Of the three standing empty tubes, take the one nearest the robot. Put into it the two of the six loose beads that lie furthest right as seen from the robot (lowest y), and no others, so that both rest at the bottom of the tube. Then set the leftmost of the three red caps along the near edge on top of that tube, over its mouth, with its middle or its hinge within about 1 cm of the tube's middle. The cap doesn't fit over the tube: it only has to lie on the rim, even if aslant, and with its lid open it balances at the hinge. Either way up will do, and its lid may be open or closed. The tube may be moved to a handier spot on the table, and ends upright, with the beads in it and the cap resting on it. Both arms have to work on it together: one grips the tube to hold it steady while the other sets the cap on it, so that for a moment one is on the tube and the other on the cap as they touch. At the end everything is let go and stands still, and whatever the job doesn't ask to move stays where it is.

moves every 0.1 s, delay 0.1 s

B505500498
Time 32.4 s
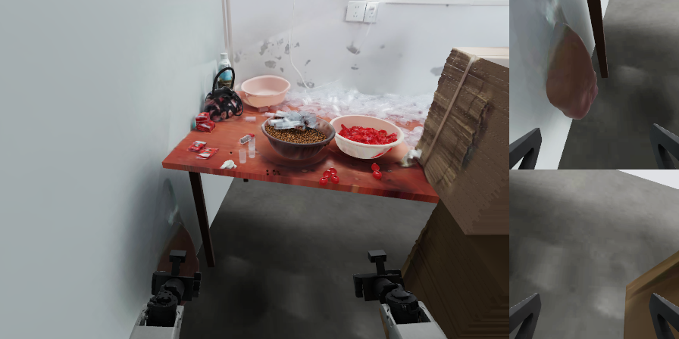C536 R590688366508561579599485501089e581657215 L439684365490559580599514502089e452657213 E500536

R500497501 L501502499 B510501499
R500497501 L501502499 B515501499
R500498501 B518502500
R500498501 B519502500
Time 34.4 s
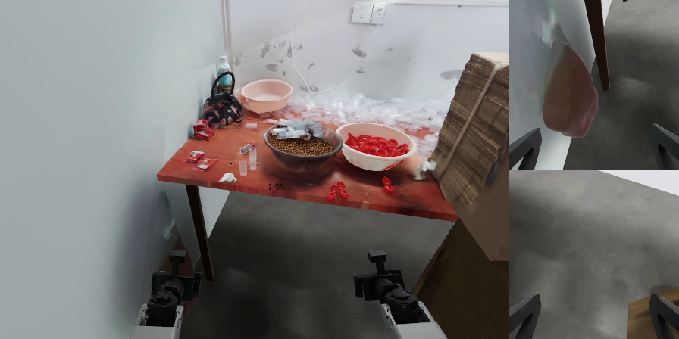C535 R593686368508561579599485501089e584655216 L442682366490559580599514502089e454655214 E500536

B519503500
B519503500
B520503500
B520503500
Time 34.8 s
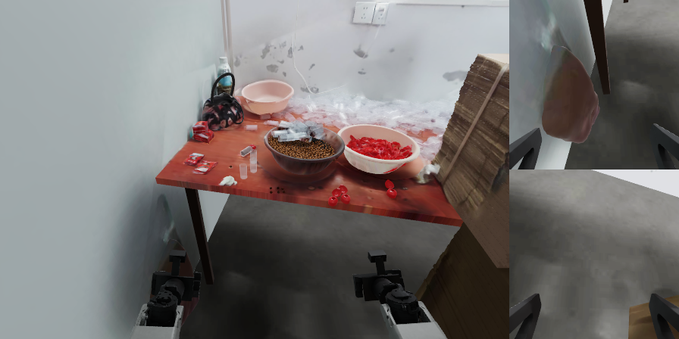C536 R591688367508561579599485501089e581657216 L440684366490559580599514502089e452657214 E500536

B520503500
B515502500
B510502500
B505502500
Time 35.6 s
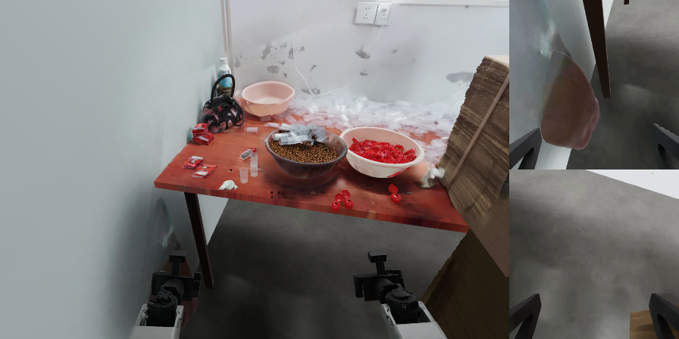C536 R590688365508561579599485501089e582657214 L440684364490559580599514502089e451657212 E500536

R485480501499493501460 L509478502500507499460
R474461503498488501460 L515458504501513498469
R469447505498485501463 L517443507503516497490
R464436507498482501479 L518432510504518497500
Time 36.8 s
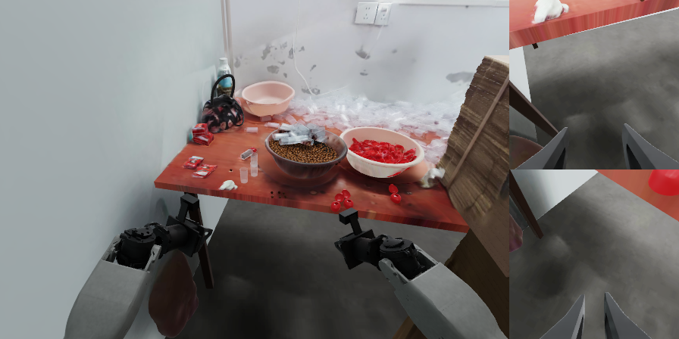C536 R558650369469565570589494546016e619642236 L463635371547554570583502444044e420646234 E500536

R441424553490470499500e554382631 L518463567501513498500e489462579
R441430565489470498500e536380635 L520468578502513497500e500459584
R445436572490471498500e525380633 L517472583502512498500e506456586
R448438578490472498500e516380631 L515472588502512498500e512452587
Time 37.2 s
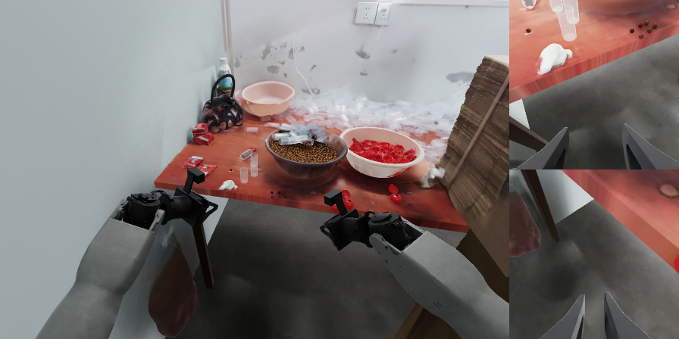C536 R547641375459566563581495558016e626632252 L468627386555553565576501435044e416638252 E500536

R457441577491475498500e512383621 L514472584502511498500e515452582
R464444575492478498500e509386613 L513475578502510498500e517453576
R472448568494481498500e510392600 L512478566502508498500e517459563
R481452561495485497500e511398587 L510481553501506499500e515465551
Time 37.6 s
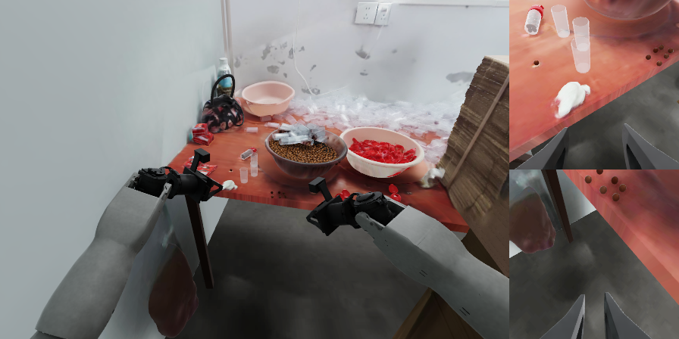C536 R537637381451568555574498567016e627623266 L470624404561551560570500428044e418629269 E500536

R489456554496488497500e510408574 L506483536501504499500e511475535
R495460548497490497500e509419562 L503486520e506485519
R501464542497493498500e508431550 L501492507
R504468535498495498500e507443539
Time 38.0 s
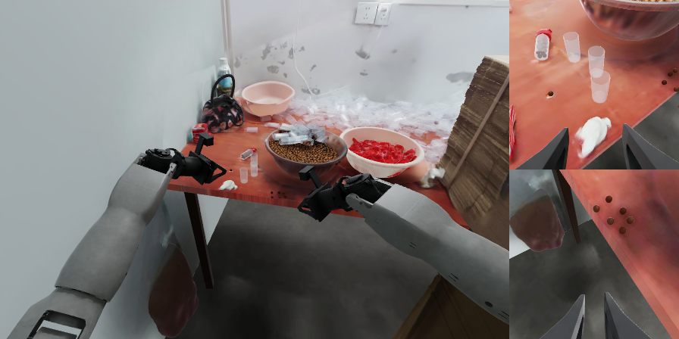C536 R532633388447570548568500574016e628611278 L472618415564550558567501426044e421621280 E500536

R507473528499497498500e506455529 L501502499
R507478521e504468519 L501502499
R506484514e503482510 L501502499
R504491507
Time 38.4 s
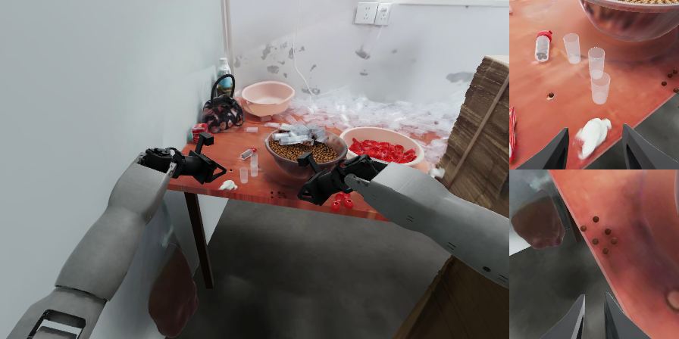C536 R533627395447572546565500576016e629600286 L472618415564550558567501426044e421621280 E500536

hold
R500504498
R501502499
R501502499
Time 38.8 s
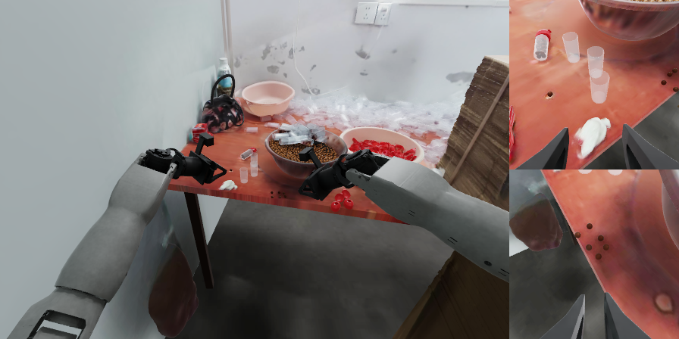C536 R533625396447571546565499576016e630598287 L472619415564550558567501425044e421621280 E500536

hold
hold
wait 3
R498502501501499502500 L508503505
R496503503503499503500 L517507509
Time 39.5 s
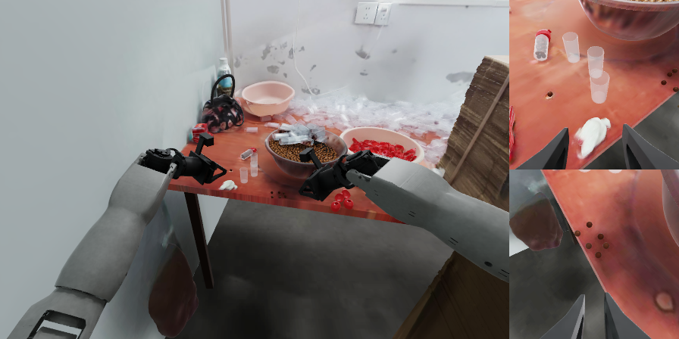C536 R533625396447571546565500576016e630598286 L472619415565550558567500425044e422621281 E500536

R497506504503499503500 L525510513500501500500
R497507504503499503500e503494501 L527508515
R496505504503498503500e504492502 L522506516
R498501505503498503500 L517507516
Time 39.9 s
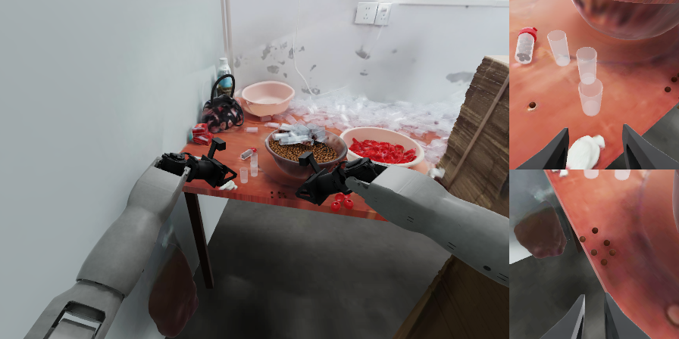C536 R531630396442567546563501578016e630599286 L480625419565550557566500424044e427621284 E500536

R500494510504500504500 L514507514
R498497508504500503500 L513507513
R496502505504499503500 L514505512
R496505504503498503500e499500501 L513503513
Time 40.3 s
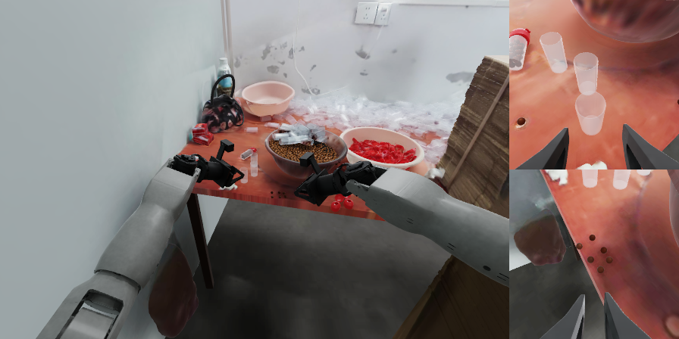C536 R531629398438561549562500579016e631598286 L486630424565550557566500425044e433620287 E500536

R495506504502498503500e499500501 L512502511
R496504504503498503500 L510501510
R494499505503499504500 L506499506
R495500505503499504500 L502497504
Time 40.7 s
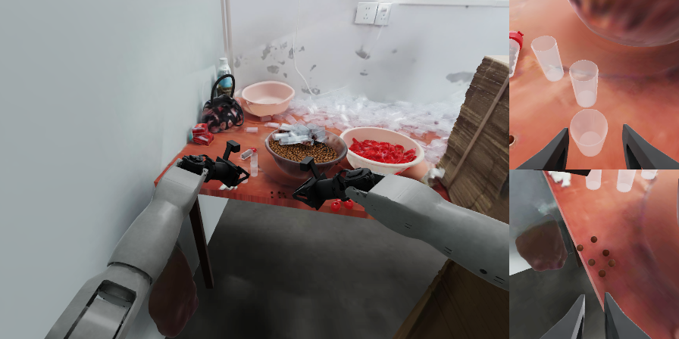C536 R529632399434557549560500580016e630599285 L490632428565550557566500425044e437618290 E500536

R496502503 L500496502
R498502500 L499496502
L499496502
R499498501 L499497502
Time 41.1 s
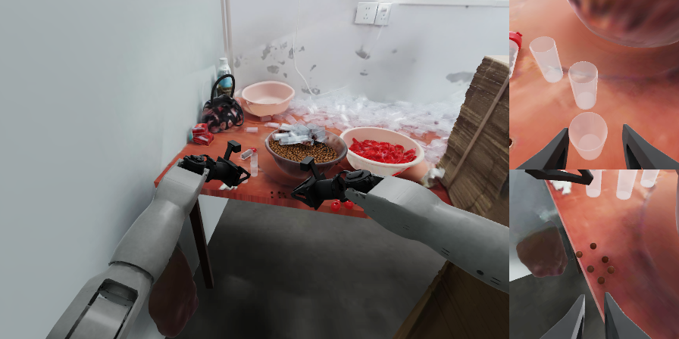C536 R528632400432554550559500581016e630600285 L490632428565550557566500425044e438618290 E500536

L499497502
L500498501
R498499500
R499499500
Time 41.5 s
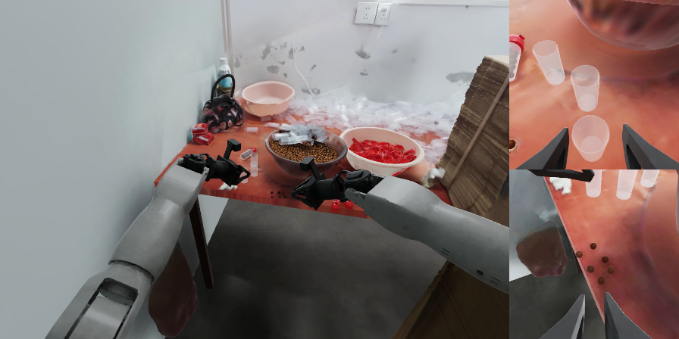C536 R528632400432554550559500581016e630600285 L490631428565550557566500425044e438618290 E500536

hold
hold
hold
L500500500500501500475
L500500500500501500475
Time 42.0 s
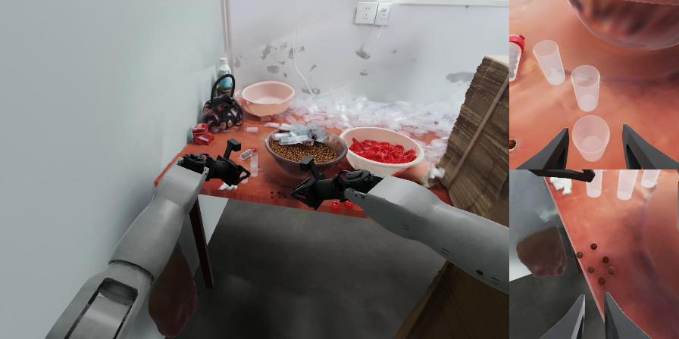C536 R528632400432554550559500581016e629600285 L490631428565550557566500425039e438618291 E500536

L500500500500500500486
L500500500500500500492
L500500499500500500492
L501500499500500500492
L504496495
L507492491500498500490
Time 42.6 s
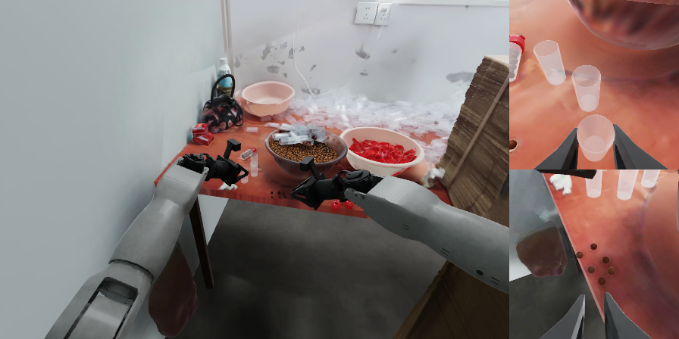C536 R528632400432554550559500581016e629600285 L490631428565550557566500425028e438618290 E500536

L515494481500497500490
L520502474500497500490
L524508469499498500490
L524509470499497499490
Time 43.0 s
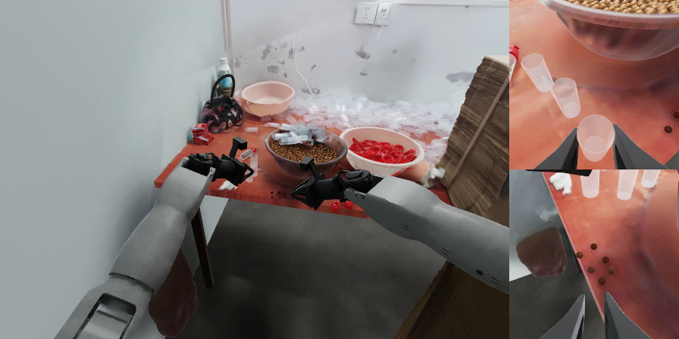C536 R528632400432554550559500581016e629600285 L496627422562550561569502427028e438623286 E500536

L519508478
L514508485
L505510493
L501509497
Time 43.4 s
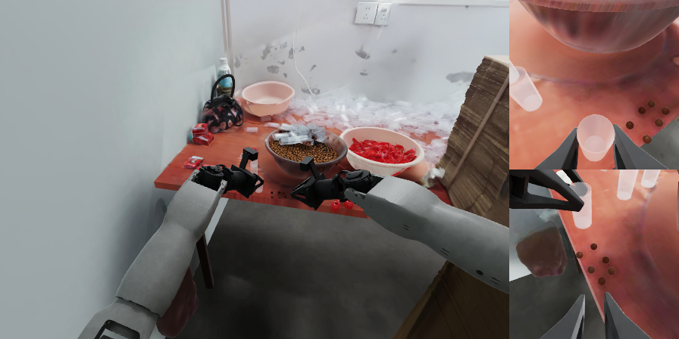C536 R528632400432554550559500581016e629600285 L503631415562549561570501429028e440630280 E500536

L500505499499500500518
L500504499499500500518
L499502500500500500513
L499502500
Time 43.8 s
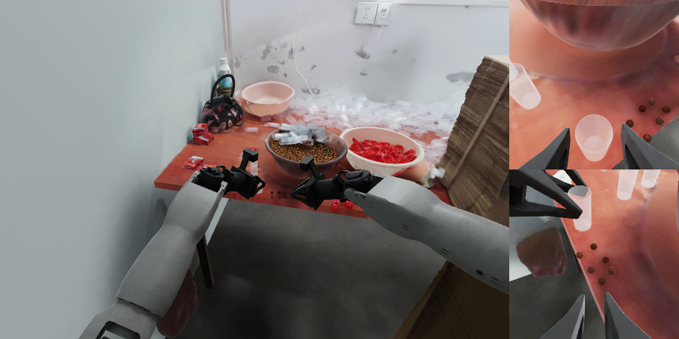C536 R528632400432554550559500581016e629600285 L503631414562549561570501429043e440630279 E500536

L499504500502499498500
L500506500504499496500
L500509499504500494500
L502510498504501494500
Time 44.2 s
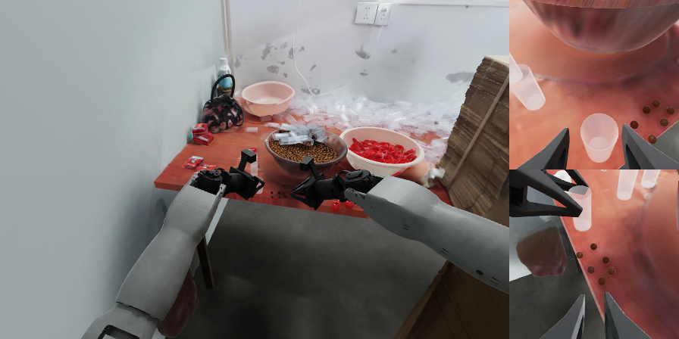C536 R528632400432554550559500581016e629600285 L502632415563545564571502429043e441631278 E500536

L502509499504500495500
L501508499504500495500
L501507499504500495500
L501507499503500495500
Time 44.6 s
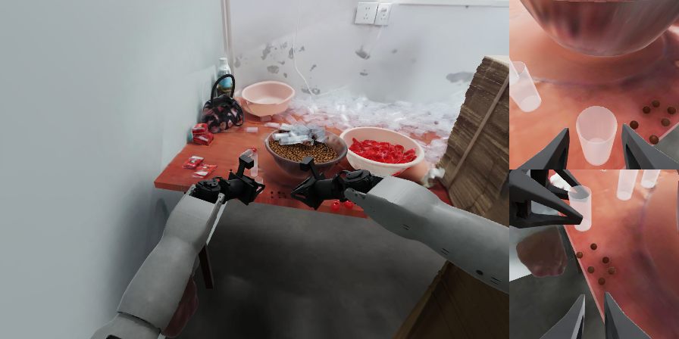C536 R528632400432554550559500581016e629600285 L502634415566536566570502429043e442634275 E500536

L500506499501500497500
L501503499
hold
hold
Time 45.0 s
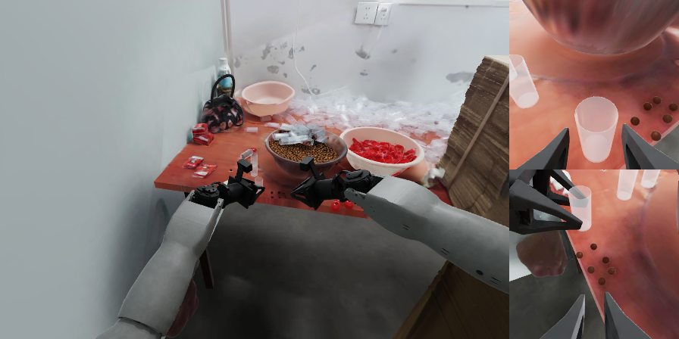C536 R528632400432554550559500581016e629600285 L502636415567533566570501429043e443635273 E500536

hold
R499501501 L500500500500500500476
R497502503500501500500 L500500500500500500476
R496504503500502500500 L500500500500500500487
R495504503 L500500500500500500493
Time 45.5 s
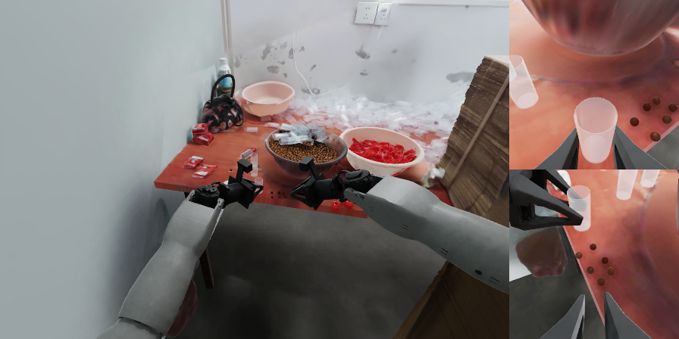C536 R528632401432554550560500580016e629600286 L503636415567533566570501429027e443635273 E500536

R495505502500502500500 L500500500500500500493
R496506503 L500501500500500500493
R496506502499502500500
R496506502
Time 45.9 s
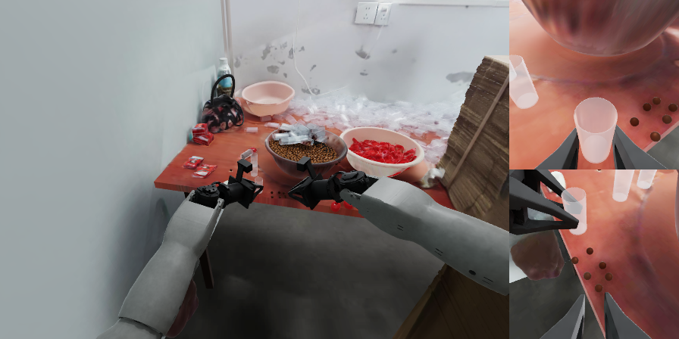C536 R526633402434553553562499579016e627602286 L503636415567533566570501429027e443635273 E500536

R496505502500502500500
R496505503
R495506502499502501500
R496506502
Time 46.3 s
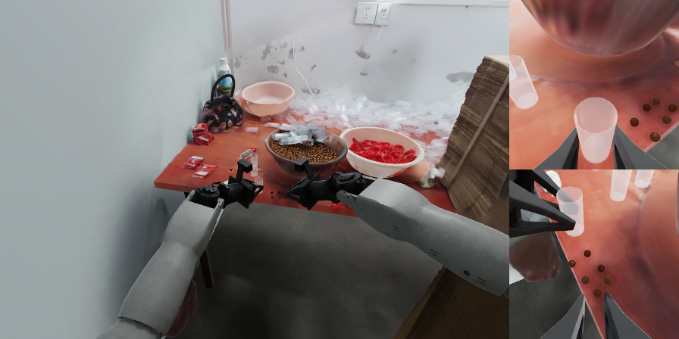C536 R525634404435553554563499577016e626603287 L503636415567533566570501429027e443635273 E500536

R496506502499502500500
R496506502
R496504501
R497503500
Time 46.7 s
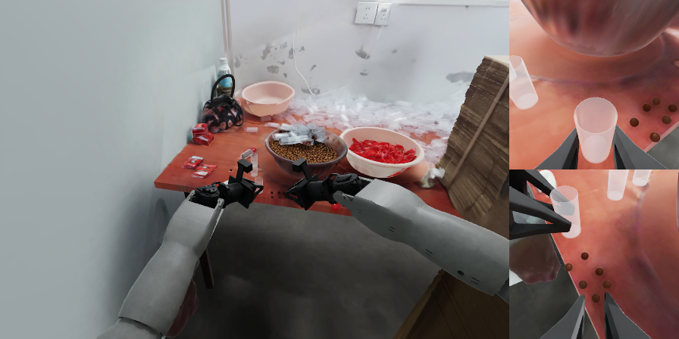C536 R524636405436553555565499576016e624604287 L503636415567533566570501429027e443635273 E500536

R499502499
R500502499
R500502499
R500502499
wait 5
R500502502500501500500
R500505504500502500500
R498507504500502500500
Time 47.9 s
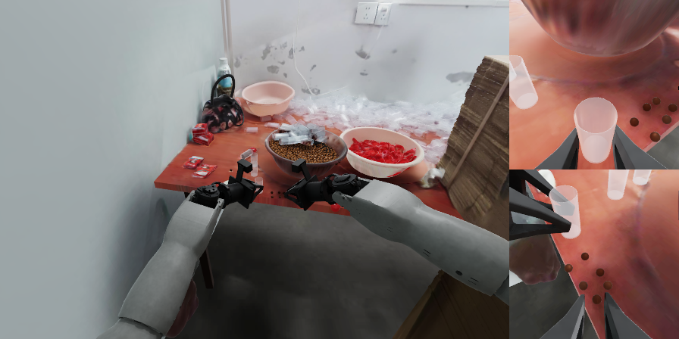C536 R524636405437554556566499575016e623604288 L503636415567533566570501429027e443635273 E500536

R496507503500502500500
R496506503
R496506503500502501500
R497506503
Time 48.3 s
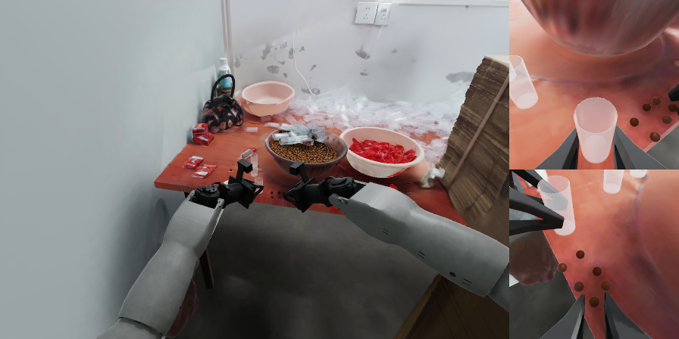C536 R524639406439554557568499573016e622605288 L503636415567533566570501429027e443635273 E500536

R496507502500502500500
R498505502
R498504500
R499503499
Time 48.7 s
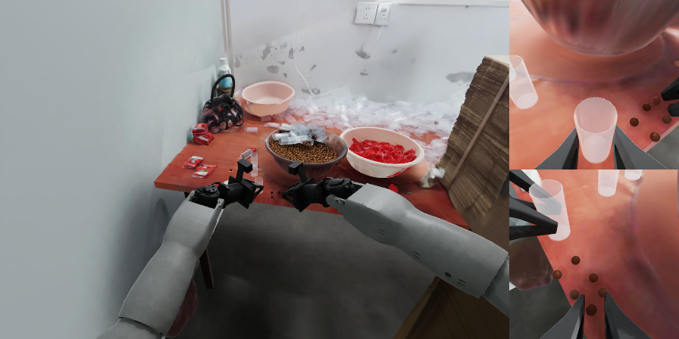C536 R523640408440553559570499572016e620606288 L503636415567533566570501429027e443635273 E500536

R499503499
R499503499
R499503499
R499503499
R499502499
R500502499
R500502499
R500502499
R500502499
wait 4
R500501499500500500490
R500502500500500500490
hold
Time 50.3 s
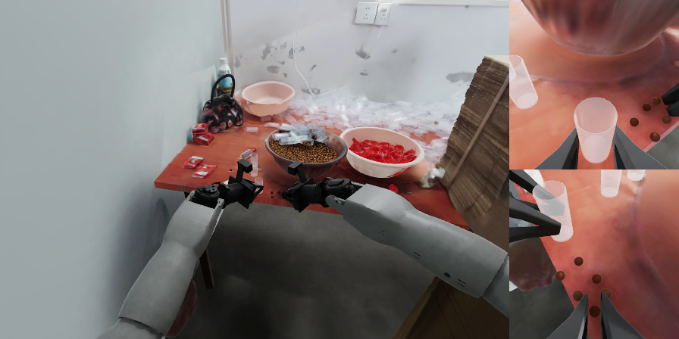C536 R522640407439553559569500572009e620607288 L503636415567533566570501429027e443635273 E500536

R502501501
R502501501
R502501501
R503494500
R505486498500499499500
R506471495
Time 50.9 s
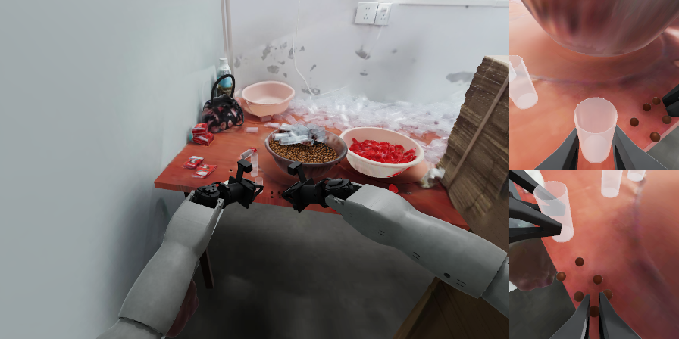C536 R522640407439553559570500572008e620606288 L503636415567533566570501429027e443635273 E500536

R507457494500497500500
R497449502501497500500
R483444509502496501500
R467448514502497501500
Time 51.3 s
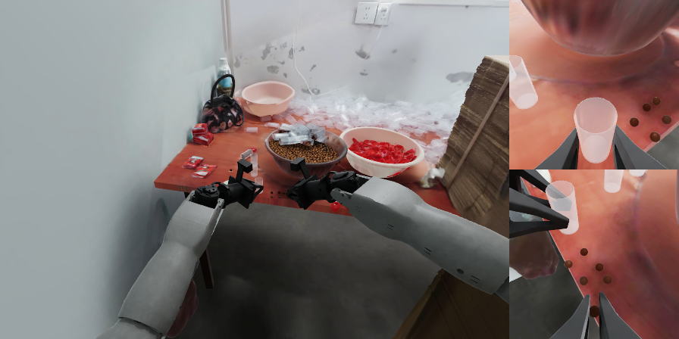C536 R524633405441558556568499573008e622603289 L503636415567533566570501429027e443635273 E500536

R455458513501496501500
R455469514501496502500
R461477514501496501500
R470485515502494501500
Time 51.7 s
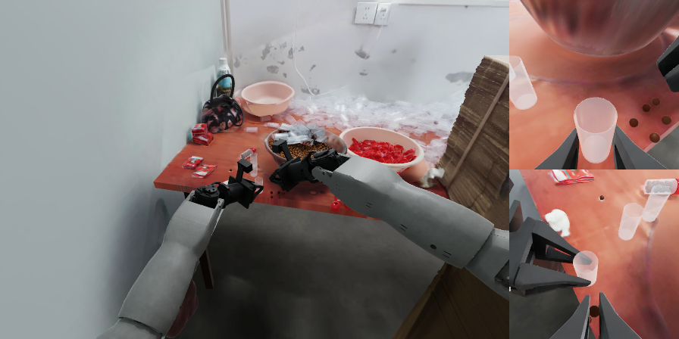C536 R510623409439559553565500576008e613599297 L503636415567533566570501429027e443635273 E500536

R476493516502493502500
R484493515502496502500
R489493512502498502500
R491495508503499502500
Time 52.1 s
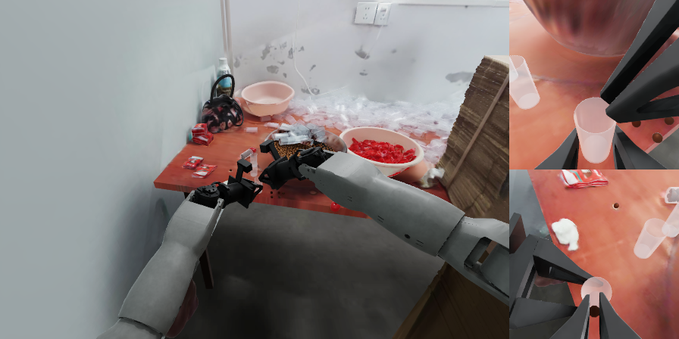C536 R502626413435560547560501580008e605597302 L502636415566533567571501429027e443635273 E500536

R494497507503500501500 L502499499
R497496506 L504500497
R499496504 L505500497
R498494501
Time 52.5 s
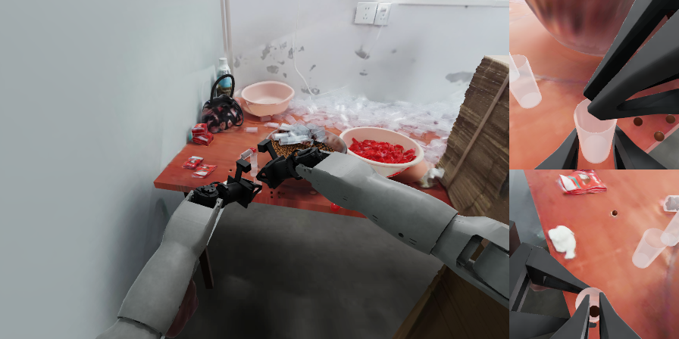C536 R501627415435558549560500580008e603597303 L502636415567532567570501429027e443635274 E500536

R498493501
R498493501
R498493500
R498493500
R499494501
R499495501
R500495501
R500497500
R500497501
R500498501
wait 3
R500499500500500500514
R500499500500500500514
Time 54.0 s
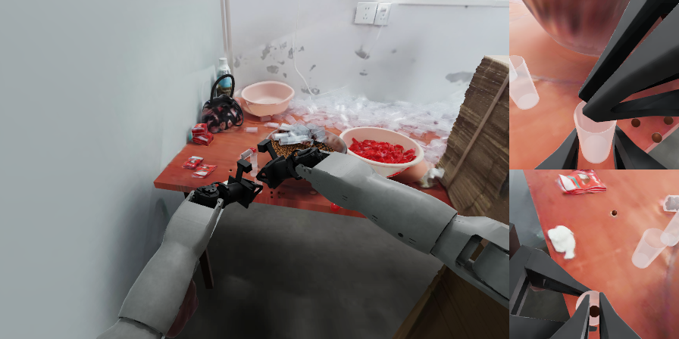C536 R501627415435558549560499580009e602597303 L502636415567532567570501429027e443635274 E500536

R500499500500500500509
hold
R502497498
R504494497
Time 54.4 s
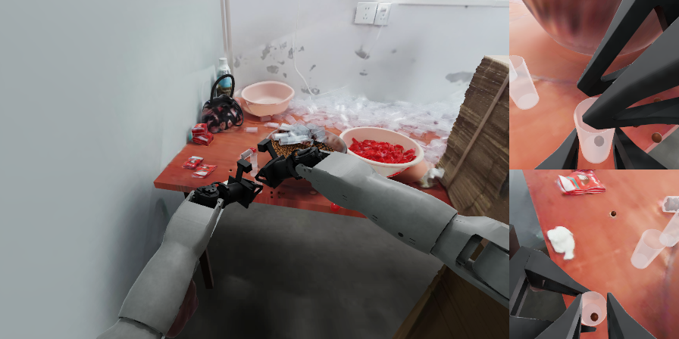C536 R501626415435558549560499580020e603597303 L502636415567532567570501429027e443635274 E500536

R509491491
R517489488
R530494485500499501500
R539503483501499502500
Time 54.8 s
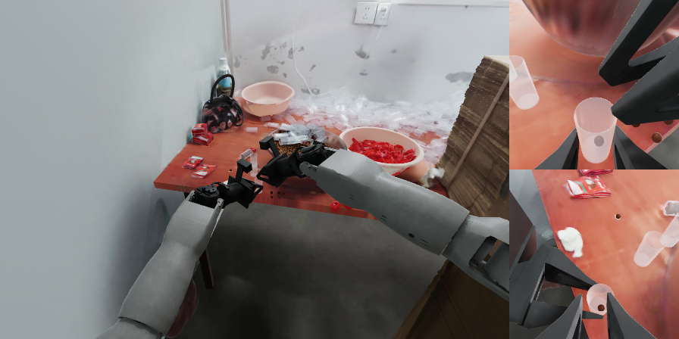C536 R503621411434557548558499581020e608596301 L502636415567532567570501429027e443635274 E500536

R548515485502498504500
R552522488503496505500
R548523491502496504500
R542519493502497503500
